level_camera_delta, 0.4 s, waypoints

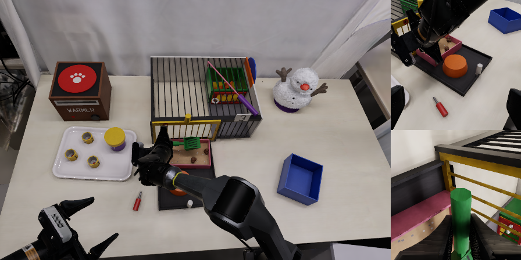R -15 788 377, 18 71 68, 1 -70 72, 16. L -159 637 100, 68 44 59, 66 -1 -75, 99. Camera 867, 9 87 48, 99 -10 0

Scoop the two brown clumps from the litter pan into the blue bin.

R504500501500501506484 L500500500500500500501
